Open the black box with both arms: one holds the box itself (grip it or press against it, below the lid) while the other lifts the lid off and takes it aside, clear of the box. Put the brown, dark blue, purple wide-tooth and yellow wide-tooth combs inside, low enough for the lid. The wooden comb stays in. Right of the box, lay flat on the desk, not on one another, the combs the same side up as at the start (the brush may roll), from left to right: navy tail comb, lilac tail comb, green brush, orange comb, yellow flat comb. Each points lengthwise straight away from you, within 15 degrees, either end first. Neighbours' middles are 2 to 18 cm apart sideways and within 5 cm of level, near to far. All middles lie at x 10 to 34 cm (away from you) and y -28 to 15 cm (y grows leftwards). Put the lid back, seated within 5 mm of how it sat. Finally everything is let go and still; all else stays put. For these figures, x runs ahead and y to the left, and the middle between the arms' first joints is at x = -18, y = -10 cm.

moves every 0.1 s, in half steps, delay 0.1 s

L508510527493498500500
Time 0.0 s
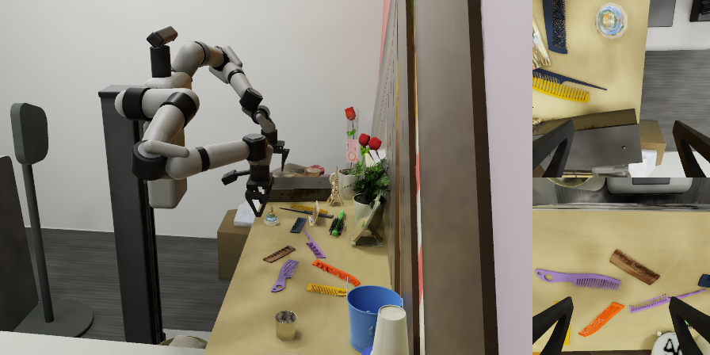C519 R500664647502600502512498599089e433607594 L507664734500600499401500514089e460576797

L517518554484496502500
L515518560489492502500
L513520561489492502500
L517520554480496501500e470472506
L516516556487494501500e476474503
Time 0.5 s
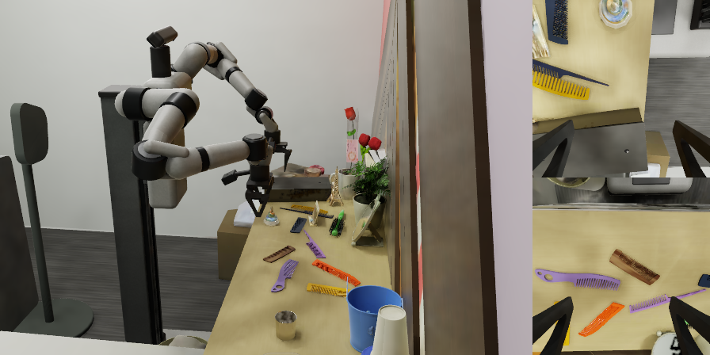C519 R500664647502600502512498599089e433607594 L510668745498599484401500513089e453573800

L518514564490494501500
L523510549481498500500
L519512551486494500500
L513518561487492501500
L518516553480496501500
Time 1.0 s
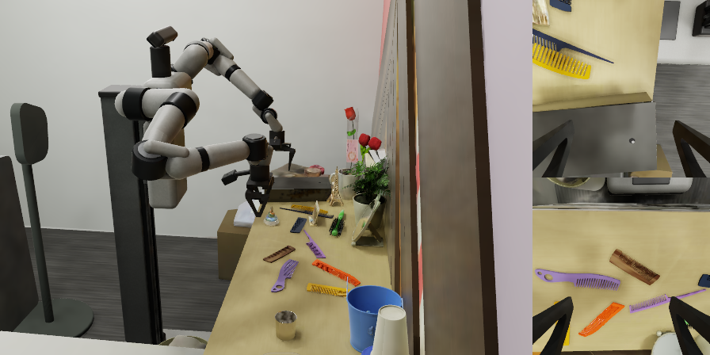C519 R500664647502600502512498599089e433607594 L513672758498596474400501509089e449570801

L519516551487494501500
L513518554487494501500
L516516551480498501500
L517516554486494503500
L511518548485496505500
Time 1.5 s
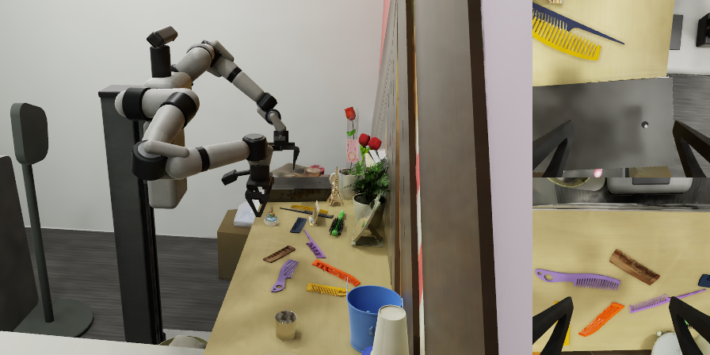C519 R500664647502600502512498599089e433607594 L518677775500593463400502504089e450573802

L515518543479498503500
L515516546487496501500
L509518544486496503500
L515516546479498503500
L515516546486496503500
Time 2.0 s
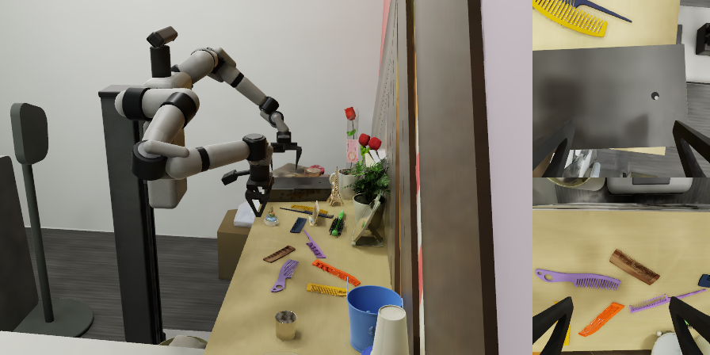C519 R500664647502600502512498599089e433607594 L523680786501586450400502502089e454581802

L505522539486498503500
L514516530482500502500
L516518541484496502500
L505514522490498501500
L503516509492500502500
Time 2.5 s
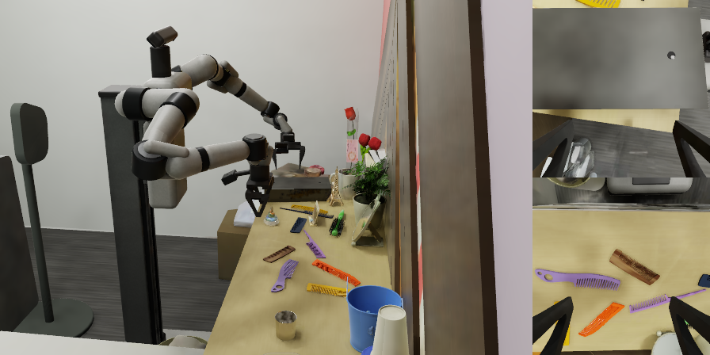C519 R500664647502600502512498599089e433607594 L525685796501581442400500499089e459593801

L506514509492500502500
L508512513493498500500
L503512507493500500500
L502510504493500500500
L502508504
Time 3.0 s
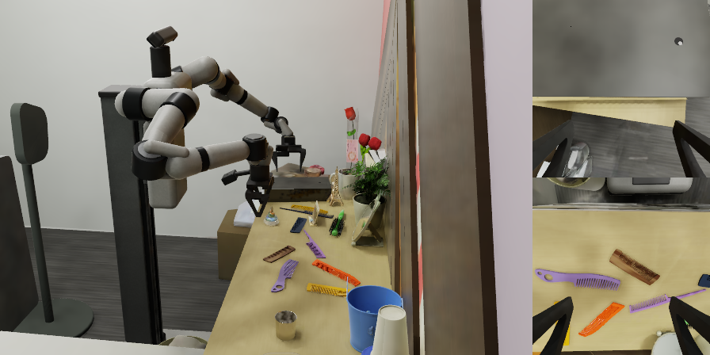C519 R500664647502600502512498599089e433607594 L526688799501579438400500498089e461600800

L502508504
L504506505
L501506506496502499500
L499506504
L497506501
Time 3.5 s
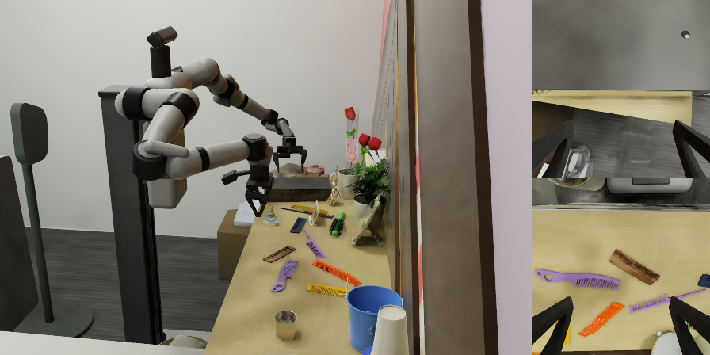C519 R500664647502600502512498599089e433607594 L527689801502577436400500498089e463604798

L497502498
hold
hold
hold
R505502503503502499500e502504501
R517510511509504497500e504516505
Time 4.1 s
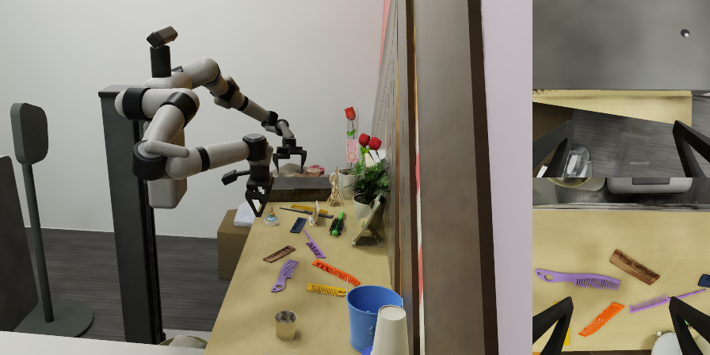C519 R500664647502600502512498599089e433609595 L527690800501577436400500499089e463605797

R533520522518508495500e508532513
R551530536527512492500e513550520
R564538552534514489500e518562531
R573544564538514489500e524572540
R575548583543514490500e531578551
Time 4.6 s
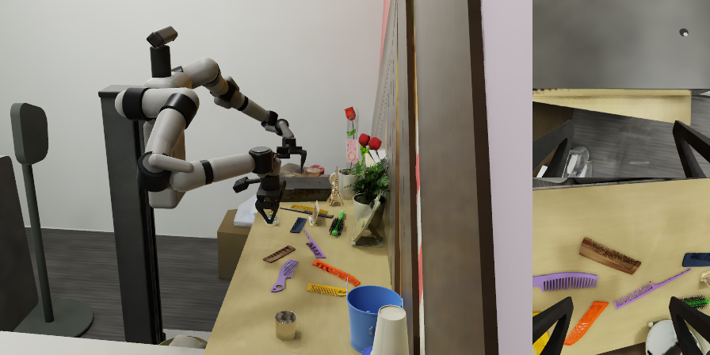C519 R513673656509596525522474594089e436620601 L527690801501577436400500499089e463605797

R580546600547512487500e538580563
R577546620548508489500e542578575
R569542639548504489500e547572586
R559532658548498489500e551564593
R543520674545494489500e552554599
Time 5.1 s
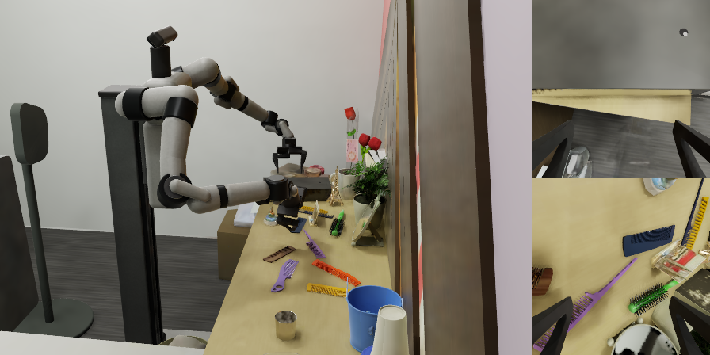C519 R530686686520578560524437574089e446637618 L527690801501577436400500499089e463605797

R531508683543490490500e553542604
R517492688543486490500e552530606
R507480682538482489500e552518603
R494468673533480490500e546506597
R485460658528480490500e540498588
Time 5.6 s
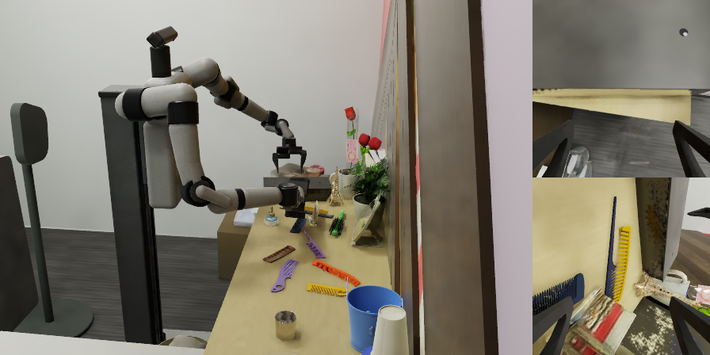C519 R533687729516552584511415551089e457645642 L527690801501577436400500499089e463605797

R479456637525480490500e534494575
R479462608520484492500e527492561
R482468579514488493500e518492545
R489480546508492496500e511494527
R497492519e507496512
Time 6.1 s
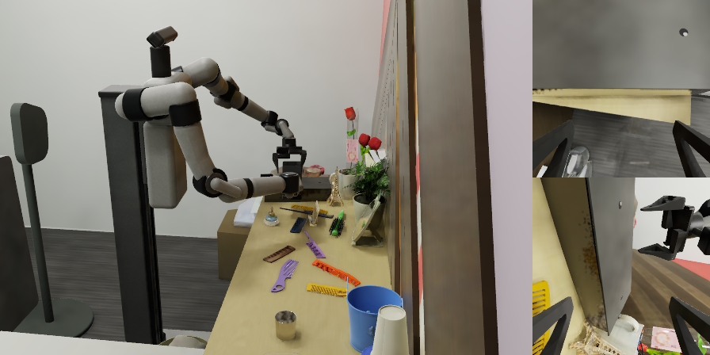C519 R528679754508538592500407538089e463644656 L527690801501577436400500499089e463605797

R499498504
hold
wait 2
R499510504500500500487 L503510492
R500518507500500500487 L503518485
R499524509500498500479 L504524479500500500492
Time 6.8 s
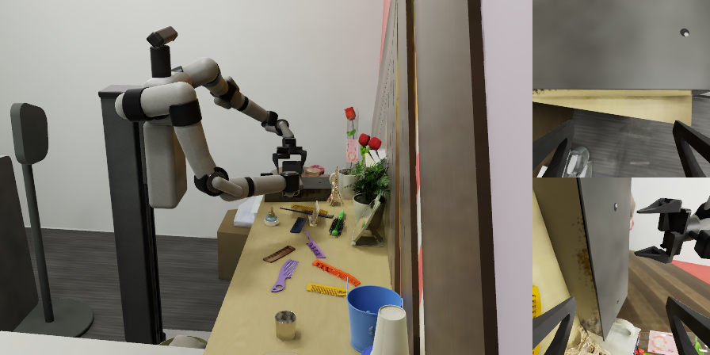C519 R528681754507538592500408538075e464643658 L527691799500577436400500499089e464606797

R501520510501500498487 L504526479500500500492
R502520511501500498479 L505524477500500500494
R500520512500500500487 L505524477
R501522510500500500479 L504514486
R501518510500500500487 L502508489
